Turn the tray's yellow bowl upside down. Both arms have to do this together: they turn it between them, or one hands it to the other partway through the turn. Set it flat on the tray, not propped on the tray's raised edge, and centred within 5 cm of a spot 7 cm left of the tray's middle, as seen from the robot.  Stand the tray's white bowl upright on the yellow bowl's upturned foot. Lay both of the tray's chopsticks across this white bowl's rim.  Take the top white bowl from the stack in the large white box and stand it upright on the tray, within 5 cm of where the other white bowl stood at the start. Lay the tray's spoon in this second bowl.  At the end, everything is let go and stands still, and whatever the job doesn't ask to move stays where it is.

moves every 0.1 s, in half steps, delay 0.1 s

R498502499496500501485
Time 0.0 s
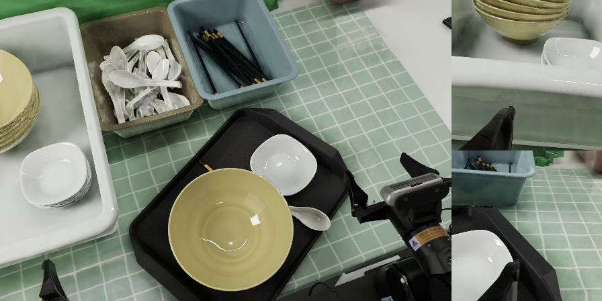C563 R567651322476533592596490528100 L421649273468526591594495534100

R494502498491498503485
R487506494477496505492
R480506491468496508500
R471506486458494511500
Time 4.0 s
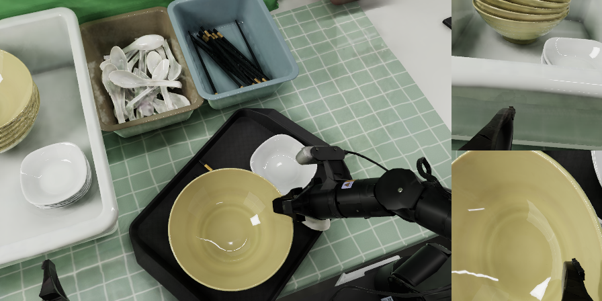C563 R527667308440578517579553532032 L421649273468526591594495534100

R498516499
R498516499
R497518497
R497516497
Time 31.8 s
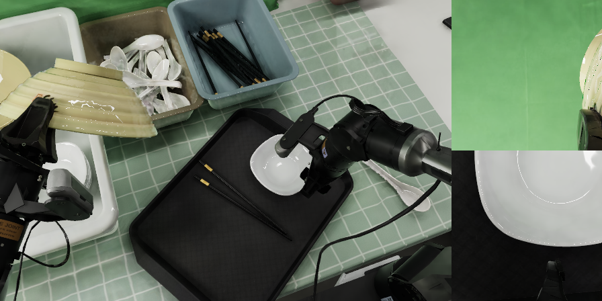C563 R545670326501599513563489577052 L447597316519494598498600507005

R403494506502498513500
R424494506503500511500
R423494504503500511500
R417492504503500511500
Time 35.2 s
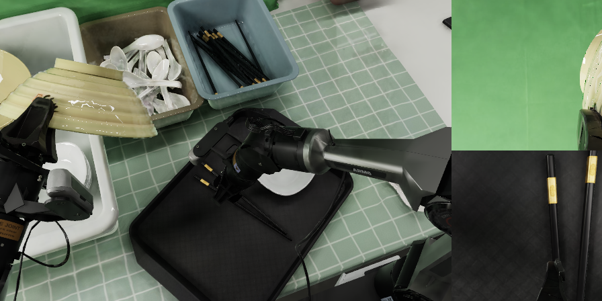C563 R505677323484598513562499578052 L447597316519494598498600507005

R501536490
R504526495
R506522496
R507522498
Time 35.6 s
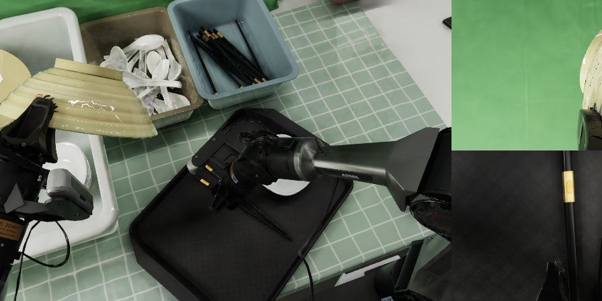C563 R505681321484598513562499578052 L447597316519494598498600507005

R508522496
R508524496
R508522496
R509518499
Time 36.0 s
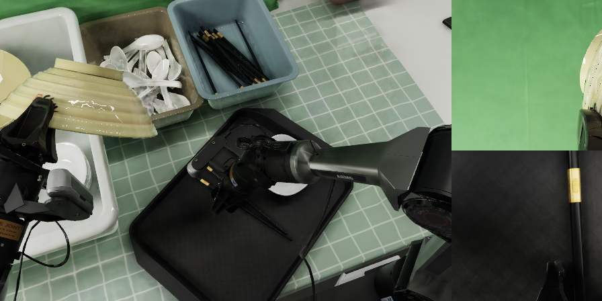C563 R504684321484598513562499578052 L447597316519494598498600507005

R509512499
R509508499
R509508499
R509508499
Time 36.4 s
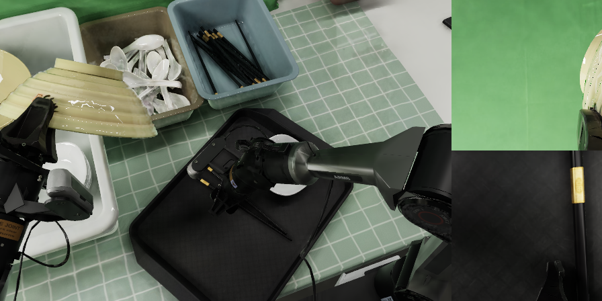C563 R504685321484598514563499578052 L447597316519494598498600507005

R509508499
R509506499
R509506497
R508506496
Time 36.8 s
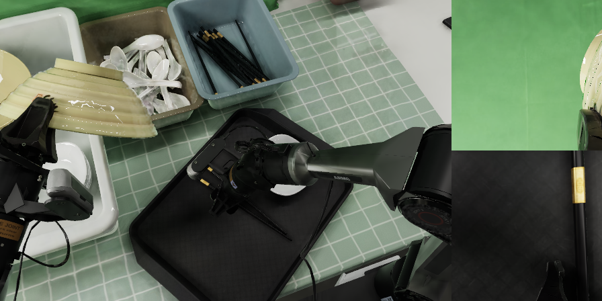C563 R504685321484598514562499579052 L447597316519494598498600507005

R508506496
R508504496499500497460
R508500496499500497460
R508502496497500497461
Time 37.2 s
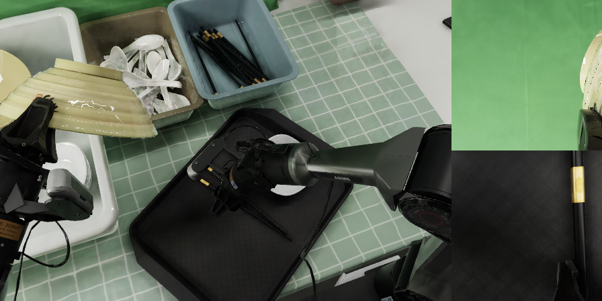C563 R505685321484598514561498579019 L447597316519494598498600507005

R505502497497500497481
R505502497497500497489
R505500497499500497489
R506502496499500497489
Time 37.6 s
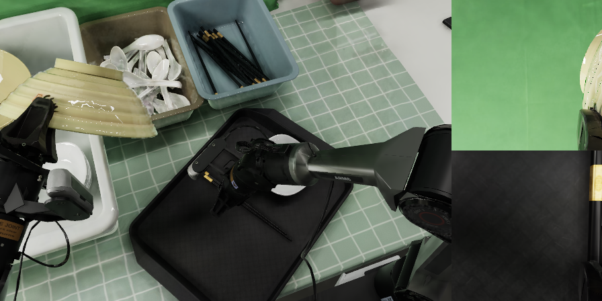C563 R505685321484598515561498579010 L447597316519494598498600507005

R505502497
R503500497
R503500497
hold
R503486499
R503472499
R506438502
R504406506
R523398520503498505490
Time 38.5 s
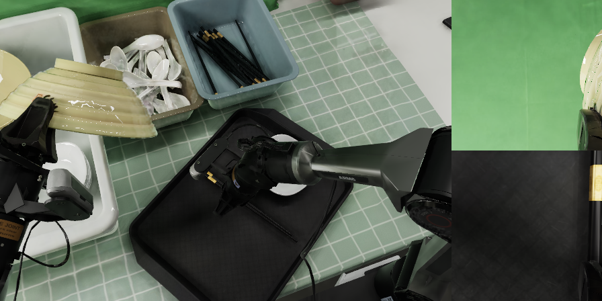C563 R507680320489599512561497579010 L447597316519494598498600507005

R546406534504496508490
R564438542504496508490
R572462543504494506490
R575480540503494505490
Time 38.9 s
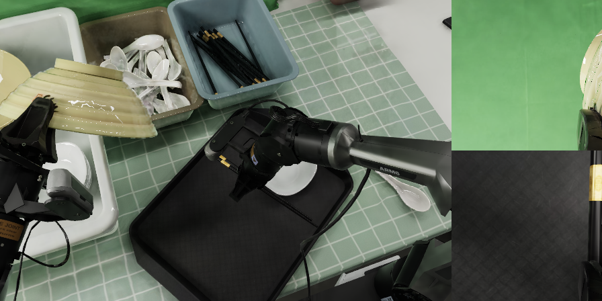C563 R517670325487599511560499580010 L447597316519494598498600507005

R555484531505496504490
R553484530504496506490
R560484535504496506490
R573486541504494506490
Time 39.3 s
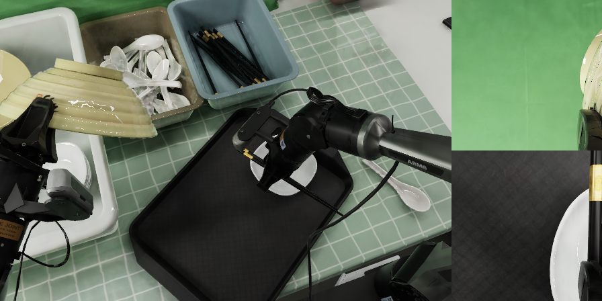C563 R528670329487599510559500581010 L447597316519494598498600507005

R554486533507494504490
R556486533507494504490
R561486537507494504490
R575486542507494504490
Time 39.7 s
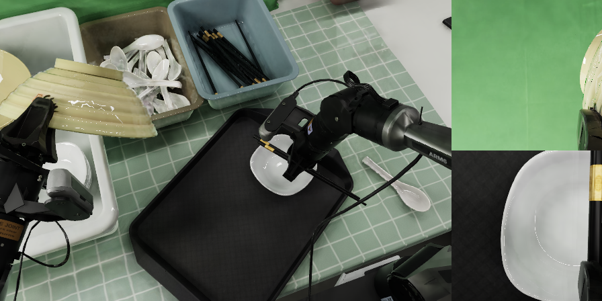C563 R539669334485598509557501582010 L447597316519494598498600507005

R556486533505496504490
R559486532505496504490
R564486536506496502490
R575488542508494503490
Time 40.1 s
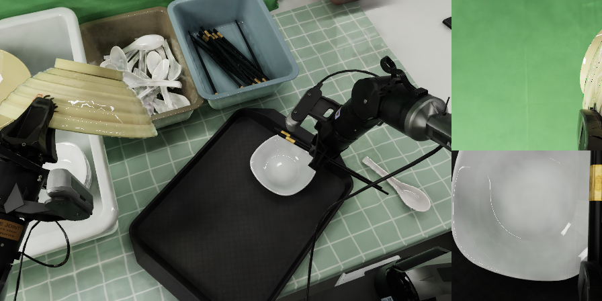C563 R550669338484598508556502583010 L447597316519494598498600507005

R558488536508494503490
R559488539508494503490
R564490542506496502490
R577490547506496502490
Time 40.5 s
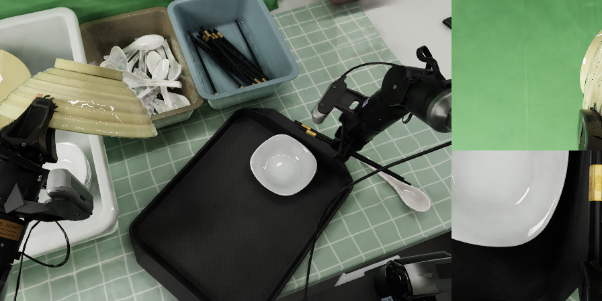C563 R560669343483598509553502585010 L447597316519494598498600507005

R561490539506496500490
R561492539506494500490
R566492541504496501490
R578492545504496501490
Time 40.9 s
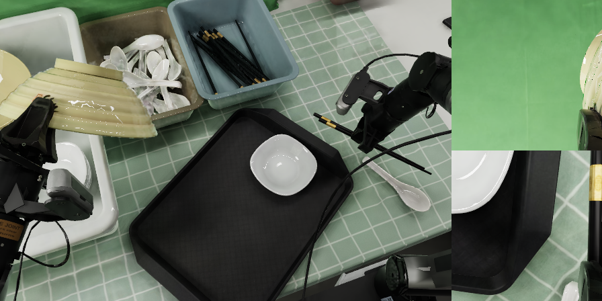C563 R571669348482598508552502586010 L447597316519494598498600507005

R561492537504496499490
R556510533506496500490
R559524532506496500490
R555526531506496500490
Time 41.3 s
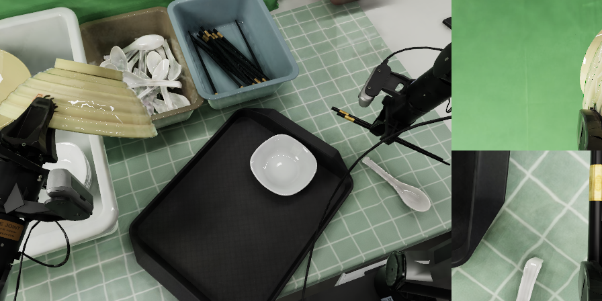C563 R580671351481598507550503587010 L447597316519494598498600507005

R539532530507498498490
R523536527509500499490
R517536525509502497490
R515532520507502498490
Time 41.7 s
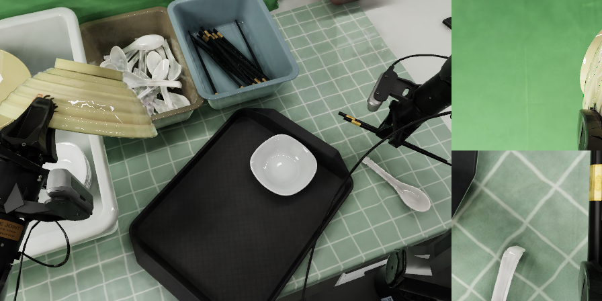C563 R584678353479598506548504588010 L447597316519494598498600507005

R511528516507502498490
R512520515507502498490
R510516514507502498490
R508512513507502498490
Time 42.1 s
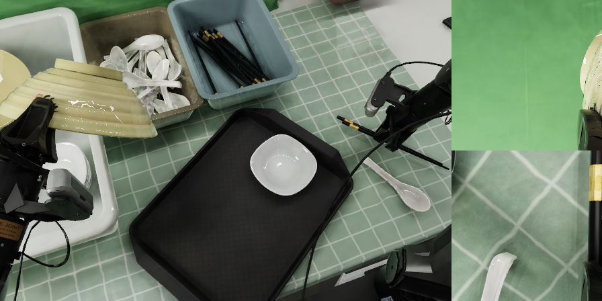C563 R585682353479598506548504588010 L447597316519494598498600507005

R508514513505502497490
R509514511505502497490
R509514511505502497490
R507508511507502498490
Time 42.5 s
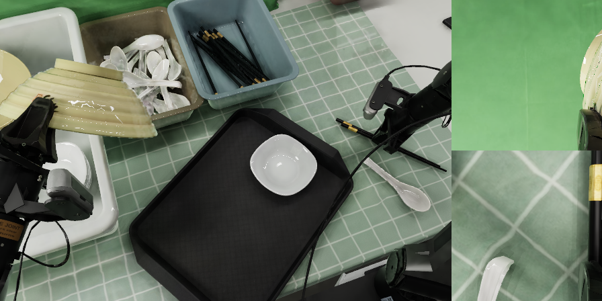C563 R585685353479598506548505588010 L447597316519494598498600507005

R508502513507502498490
R508498513507502498490
R508498513505502497490
R508498513505502497490
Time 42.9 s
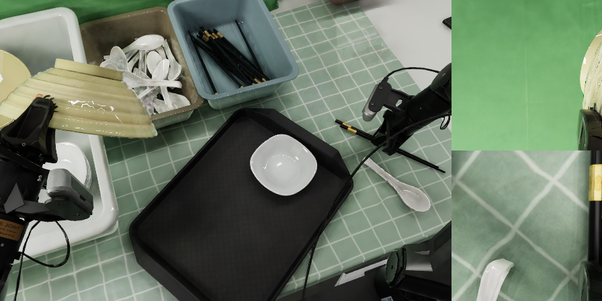C563 R585686353479598507548504588010 L447597316519494598498600507005

R508498513505502497490
R507498511505502497490
R505496510
R504498508
R503498503
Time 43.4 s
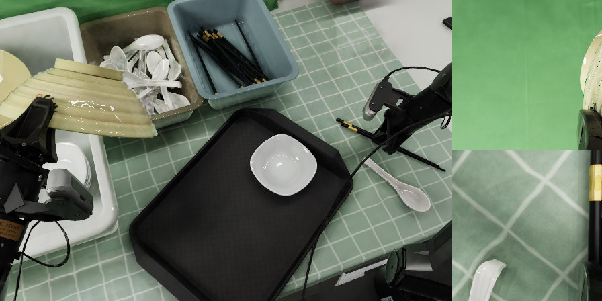C563 R586686354480598509549502587010 L447597316519494598498600507005

hold
hold
hold
hold
R500498500500500500518
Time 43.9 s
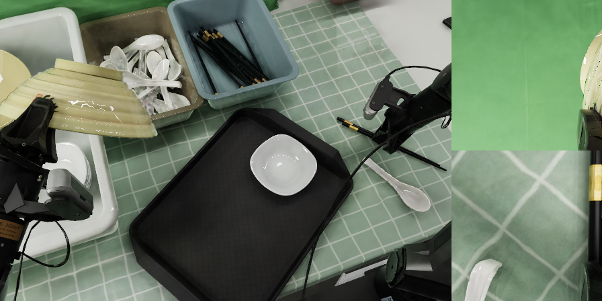C563 R586686355480598509549502587010 L447597316519494598498600507005

R500498500500500500518
R500498500500500500513
hold
hold
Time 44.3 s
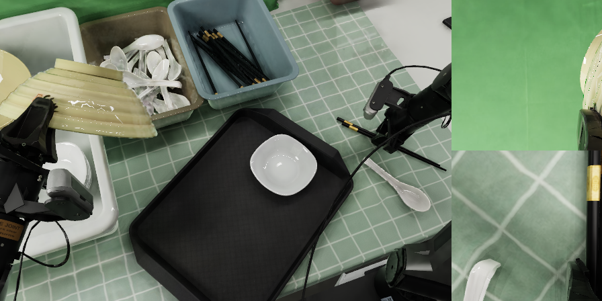C563 R586686355480598509549502587027 L447597316519494598498600507005

hold
R500486500
R500472500
R495446496503496499500
R489426488503492497500
R475434473509480492500
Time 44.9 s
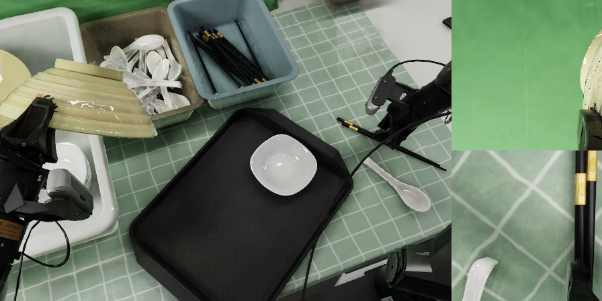C563 R586679356481597512548499588027 L447597316519494598498600507005

R461448464512472489500
R450472454515464486500
R446486448518460483500
R445494450523456482500
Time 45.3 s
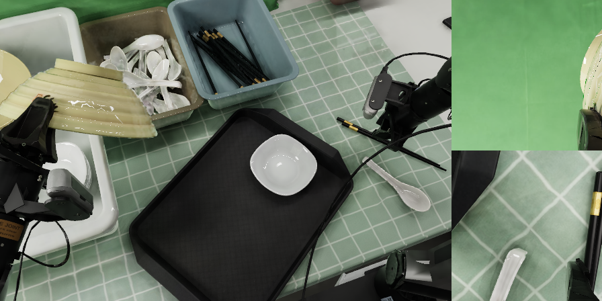C563 R579672350484597517533489594027 L447597316519494598498600507005

R448494453525456481500
R447494455527456482500
R447494455527456482500
R449494456527456482500
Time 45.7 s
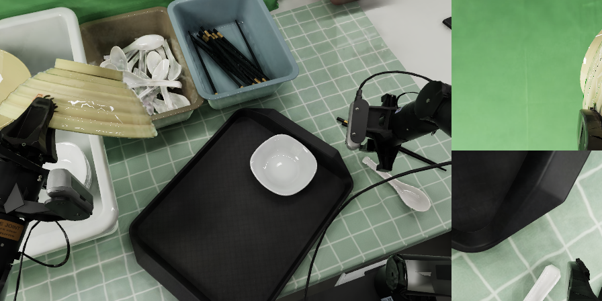C563 R569670342487595528509473596027 L447597316519494598498600507005

R449494456525456481500
R449494458525458481500
R449494458525460481500
R449492458527460482500
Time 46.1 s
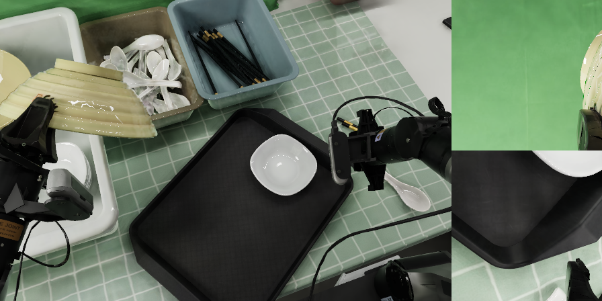C563 R560669335489592538481461590027 L447597316519494598498600507005

R449492458527460484500
R453492459526462485500
R459494465523468487500
R467494472520474490500
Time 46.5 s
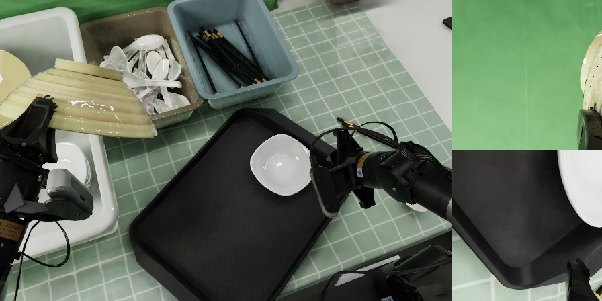C563 R552668328488587547458452577027 L447597316519494598498600507005

R473496479518480491500
R478496482513482494500
R484498484511486493500
R490500484509488492500
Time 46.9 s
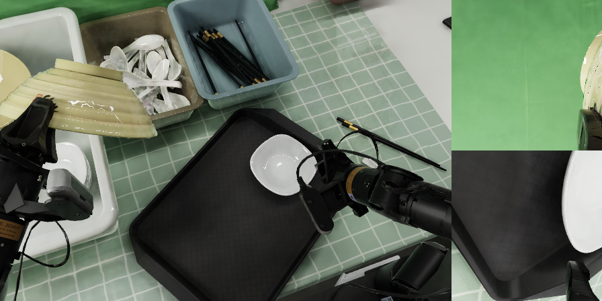C563 R546666326484583553448447567027 L447597316519494598498600507005

R492502485506490494500
R499502489506494496500
R497502489506494496500
R497502489506492494500
